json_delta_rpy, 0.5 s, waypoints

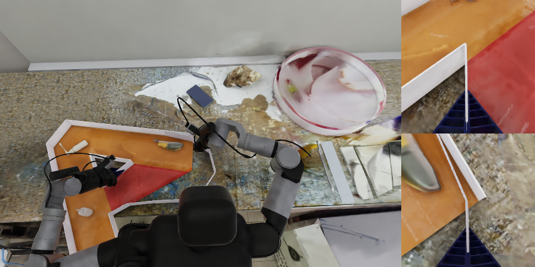R 453 -18 28, 28 35 -89, 78 -62 0, 2. L 333 352 27, 46 -54 -71, -76 -65 0, 3. Camera 9 -2 1078, 43 -3 -90, -5 -100 1

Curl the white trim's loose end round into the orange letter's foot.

{"right": {"position": {"x": 13.5, "y": 5.2, "z": -1.8}, "rotation": {"roll": -0.9, "pitch": 0.0, "yaw": 1.2}, "grip": 0.00}, "left": {"position": {"x": 0.1, "y": 0.2, "z": 0.0}, "rotation": {"roll": 0.0, "pitch": 0.0, "yaw": 0.1}, "grip": 0.00}}
